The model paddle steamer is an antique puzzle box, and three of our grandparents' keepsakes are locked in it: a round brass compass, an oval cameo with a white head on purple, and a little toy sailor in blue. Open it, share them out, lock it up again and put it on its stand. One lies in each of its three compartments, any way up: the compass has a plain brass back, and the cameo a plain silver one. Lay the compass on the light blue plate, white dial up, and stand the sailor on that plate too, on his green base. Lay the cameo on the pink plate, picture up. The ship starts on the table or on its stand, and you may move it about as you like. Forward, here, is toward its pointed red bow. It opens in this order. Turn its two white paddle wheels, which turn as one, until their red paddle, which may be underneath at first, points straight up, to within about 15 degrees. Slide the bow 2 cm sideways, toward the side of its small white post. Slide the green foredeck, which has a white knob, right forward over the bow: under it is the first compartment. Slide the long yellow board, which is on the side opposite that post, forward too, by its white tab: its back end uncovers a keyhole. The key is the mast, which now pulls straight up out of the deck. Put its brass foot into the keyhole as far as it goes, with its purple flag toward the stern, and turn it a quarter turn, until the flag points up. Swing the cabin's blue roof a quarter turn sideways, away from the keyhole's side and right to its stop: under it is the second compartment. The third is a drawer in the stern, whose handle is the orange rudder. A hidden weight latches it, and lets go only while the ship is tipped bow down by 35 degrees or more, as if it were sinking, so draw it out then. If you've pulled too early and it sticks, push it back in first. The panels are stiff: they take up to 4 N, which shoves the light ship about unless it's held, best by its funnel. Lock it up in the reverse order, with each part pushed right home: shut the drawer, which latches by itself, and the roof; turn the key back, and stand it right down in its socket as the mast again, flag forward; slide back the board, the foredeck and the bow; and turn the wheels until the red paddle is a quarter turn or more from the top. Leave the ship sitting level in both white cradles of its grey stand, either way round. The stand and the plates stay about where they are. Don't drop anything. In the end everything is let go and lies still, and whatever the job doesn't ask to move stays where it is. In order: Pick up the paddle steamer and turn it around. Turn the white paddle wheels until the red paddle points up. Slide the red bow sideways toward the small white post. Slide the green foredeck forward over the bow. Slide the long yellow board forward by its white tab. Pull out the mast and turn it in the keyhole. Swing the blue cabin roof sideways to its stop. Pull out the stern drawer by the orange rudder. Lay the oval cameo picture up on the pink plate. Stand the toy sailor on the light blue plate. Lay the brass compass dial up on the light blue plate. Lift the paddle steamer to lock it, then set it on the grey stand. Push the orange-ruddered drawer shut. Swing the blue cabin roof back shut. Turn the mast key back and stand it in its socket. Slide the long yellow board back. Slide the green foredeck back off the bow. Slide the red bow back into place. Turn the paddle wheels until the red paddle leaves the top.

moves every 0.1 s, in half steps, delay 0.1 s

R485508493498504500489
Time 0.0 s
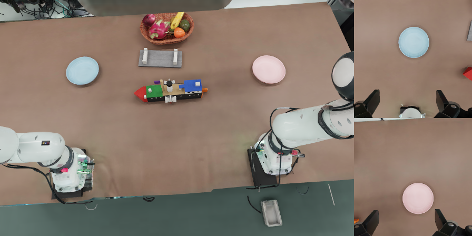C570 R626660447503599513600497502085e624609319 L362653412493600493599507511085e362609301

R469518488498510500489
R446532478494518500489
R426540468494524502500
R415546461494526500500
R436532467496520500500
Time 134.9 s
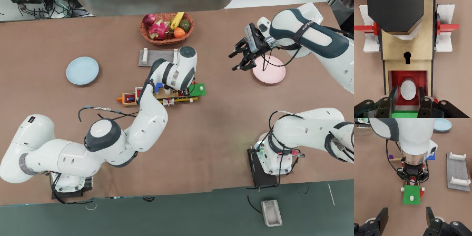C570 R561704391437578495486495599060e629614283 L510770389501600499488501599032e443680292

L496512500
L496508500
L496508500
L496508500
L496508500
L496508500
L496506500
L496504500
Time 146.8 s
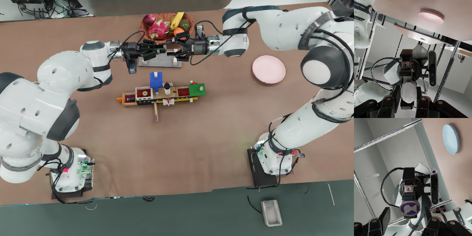C570 R485694404400499491502594465054e606615338 L485694407600500509491534594025e408624303

R490510505
R498504504
R502498500
R506492496
R506492496
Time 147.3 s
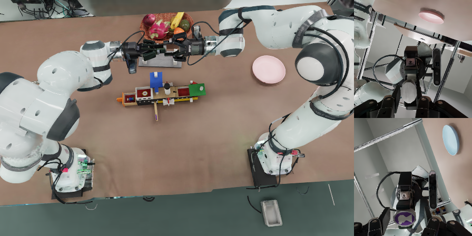C570 R483696405400499491502594466054e605616341 L485694407600500509491534594025e408624303

R506492496
R506492496
R506492496502500500460
R506492496502500500460
R506494496502500500460
R506498496500500500461
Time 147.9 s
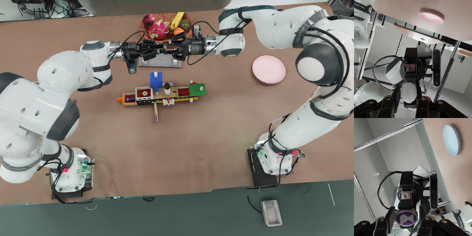C570 R483695405400499491502594466034e605616341 L485694407600500509491534594025e408624303

R506500494500498500465
R506502494500498500465
R506502494500498500465
R506500494
R506502494
R506502494
R506502494
R504502494
R504502496
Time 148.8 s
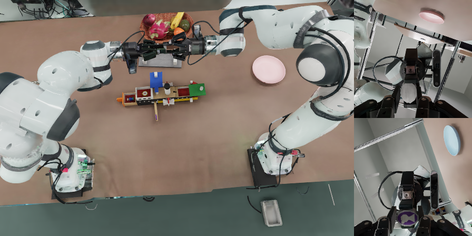C570 R484695405400499491502594466034e605616340 L486694406600500509492534594025e408624303

R504500496 L498502502500500500519
R502500498 L498502504500500500519
L498500504500500500519
L498500504500500500514
R498498504
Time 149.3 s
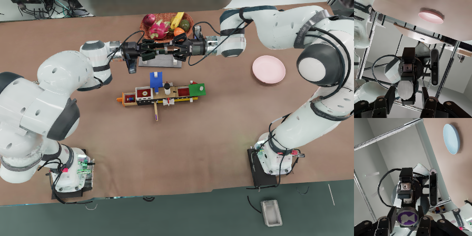C570 R485696404400499490502594466034e605616340 L484694407600500510491534593044e408624303

R496498504 L507500492
R494498504 L509500491
R494500504 L509500493
R494500504 L507502492
R494502504 L504502494
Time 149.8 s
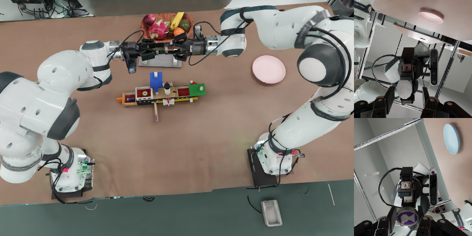C570 R485695404400499490502594466034e605616340 L485694407600500509491534593045e408624303

R494500504 L502502496
R494502504
R494500504
R494502504
R514502505 L482502499
R534504507 L466502497
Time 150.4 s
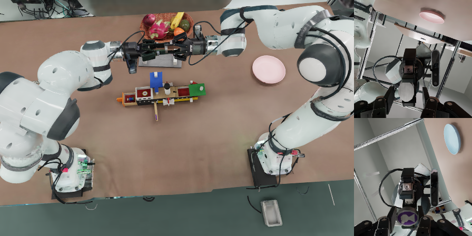C570 R485695404400498490502594467034e606616340 L486694407600500509492534593045e408624303

R563506509 L440502495
R592504509 L418502492
R610502505 L405500488
R594496497 L423498486
R593500493496502496490 L439496483
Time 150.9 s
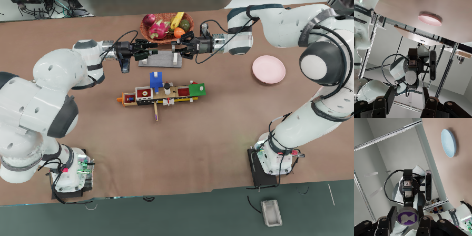C570 R496697408400500491503595468034e609615339 L474695407600502509491535593045e407623304

R593506491497504490490 L455494482
R599510492497504486490 L459494481
R587506493497504488490 L465492481502500494500
R589512497495506484490 L472496480502500498480
R591522497496506478490 L476500478502502502480
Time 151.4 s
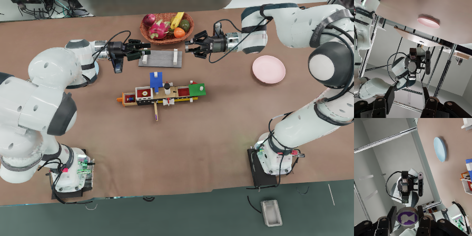C570 R511700410401507492509595469034e613613335 L468696407600503509490535593045e406622304

R596530500496508472490 L480504476502502504480
R580524498496508478490 L481504480502502504494
R580522498496510476490 L476514478501502512500
R585526497496510474490 L472522478500502520500
R592534499494510471490 L466530475500504526500
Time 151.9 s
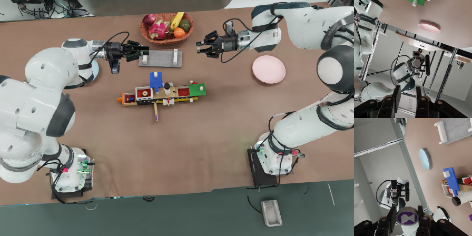C570 R525706413403524496524592470034e617611329 L466697404599510506491534594025e405622302

R579524496496508478490 L472526480498502522500
R580524498494508477490 L472532480498502524500
R584528499494510475490 L470540480498502530500
R592534499494510471490 L466548479497504534500
R577526496494510477490 L469542484498502530500e514506469
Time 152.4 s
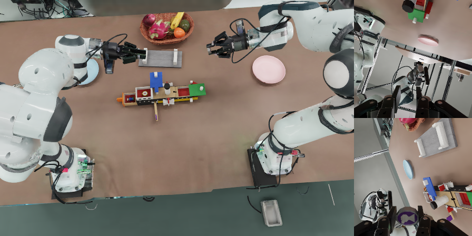C570 R540713416409541501538587469034e620610325 L462700401597524502490533594025e405621297

R577524496494510477490 L469544484499502532500e518510469
R581528494494510475490 L467544483499502534500
R591534497494510471490 L465546481501504536500
R575526494494508477490 L469538486502502530500
R577526494494510477490 L469540486501502532500
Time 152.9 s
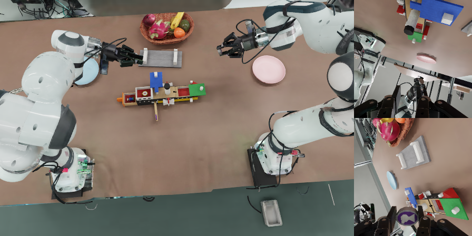C570 R554719418417556504551579466034e621609322 L458706397591540499488530594025e408623293

R581530494494510475490 L467542485501502534500
R589536497492512473490 L463544483501504538500
R573528494494510479490 L467536487501502532500
R575528494492510477490 L467536489503502532500
R579532494492510475490 L463538487503502534500
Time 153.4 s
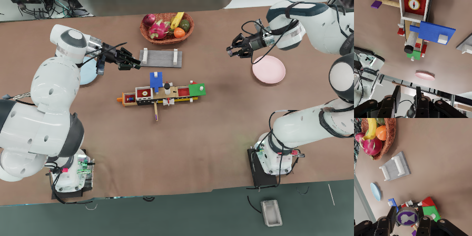C570 R568725421427568507562570463034e622609320 L454711395583556496486527595025e413626288

R589536495492512471490 L459542485503504536500
R571528494494510479490 L465536487504502530500
R573530492492510477490 L465536487504502530500
R579534492492510475490 L461538487503504532500
R589540495490512473490 L457540485503504536500
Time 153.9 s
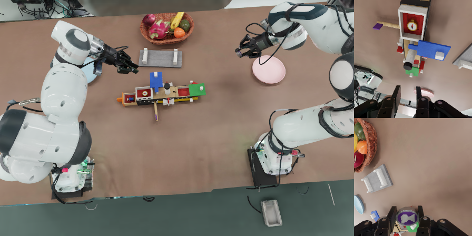C570 R582730424440580509571558460034e623609320 L450717392572570494485523596024e417631283

R571534494492510479490 L463532489504502530500
R573538494490510477490 L463532489505502533500
R577544496490512475490 L461534487505504533500e515522467
R586550501488512471490 L457538485507504537500e517526465
R570546498490510477490 L463530487506502531500
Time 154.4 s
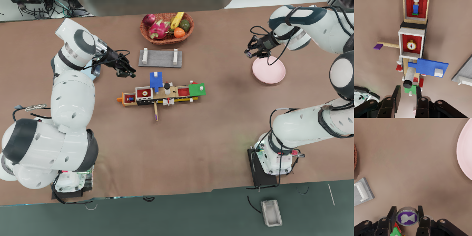C570 R597735426455589510578544455034e623609321 L446723389557582493485519597024e421635279

R572550500488510477490 L463530487506504531500
R576554502488512475490 L459534485505504533500
R586558507488512473490 L453538484507504535500
R568550505490510479490 L459532489506504529500
R570552508488510479490 L459536487508504531500
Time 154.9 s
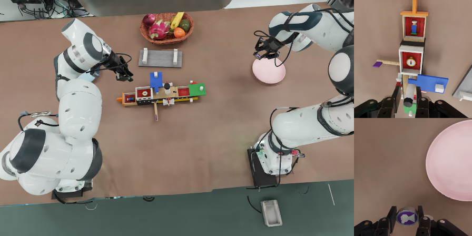C570 R611741427471595509582530450034e624610325 L442727386542590494485513598024e423640273

R573554510488512477490 L455540486507504533500
R583558515486512473490 L453546484507504537500
R567552511488512479490 L457540487506504531500
R561564511487510481490 L457542487508504531500
R559576511489510483490 L455544486508504531500
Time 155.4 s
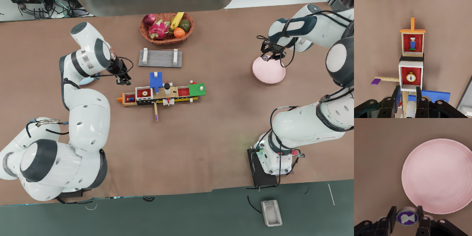C570 R623748429486599506583515446034e624611332 L438732384526596496487508599024e426646268

R565590509489510481490 L451548484509504533500
R554582506489510485490 L455542486508504529500
R550580506489510487490 L457562489506504525500
R546576506489508487490 L459580491504502520500
R542568505491508489490 L460590493505502516500
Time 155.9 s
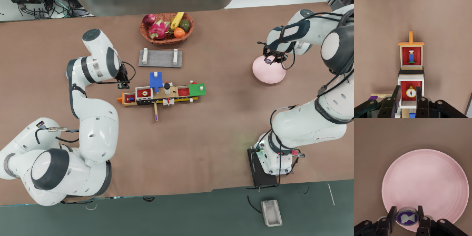C570 R632759431496600503582505443034e626614341 L435739381512599499490502599024e429652264

R530552502493508491490 L466596495503500510500
R518538497494506496490 L474590500e513518509
R510524495494506498490 L478580504e513514515
R504516494496504498490 L480568504
R505514492496504498490 L482556505
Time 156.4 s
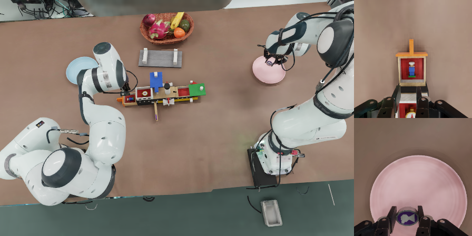C570 R636764432499600502582502443034e626617347 L433754380506600500489501599024e431656264

R505514490494506498490 L484544505
R503514490494504500490 L484538505
R503514492 L484532503
R500508494 L486532503502504496500
R498504498 L486530503502506496500
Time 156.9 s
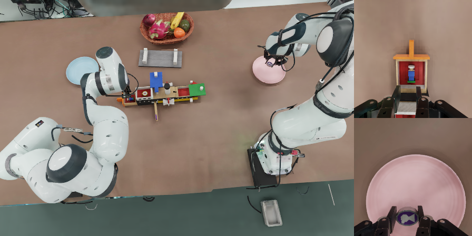C570 R637766431500600501581500441034e626617348 L433760380506600499487502599024e432658266

L484530505502506496500
R498496502 L484530505502506498500
R498496500 L482526505502506498500
L484520505502506498500
L486514505504506496500
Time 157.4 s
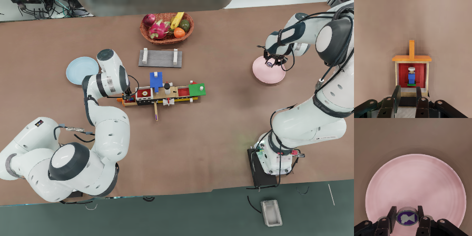C570 R636766431500600500581500441034e626617349 L433763380506600499487502599024e433658267

L488510505504506496500
L488510505504506496500
L486510503502506498500
L486510501
L488508501
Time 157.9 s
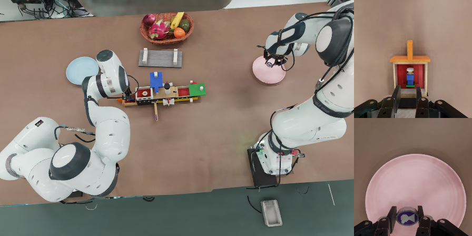C570 R636766431500600500581500441034e626617349 L432764381507600500489501599024e433659267

L494504502
hold
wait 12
R502506498 L502504498
R506516498 L502508498
R512538497 L502520498
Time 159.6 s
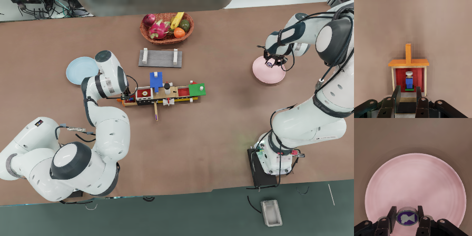C570 R636766430500600499580500440034e626618349 L431765381507600500490501599024e434659267

R520560498 L502532498
R524570502 L502532502
R526578504504496498490 L498528504
R521568510 L495516508
R515556511 L497508510
